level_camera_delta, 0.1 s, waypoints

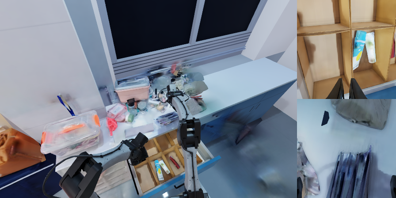R 196 757 661, 32 85 43, 58 18 -79, 98. L -56 849 317, 25 96 14, 89 -28 35, 10. Camera 886, -2 71 70, 100 2 0

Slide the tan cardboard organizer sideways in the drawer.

R501519503496506498500 L511522502501500498499
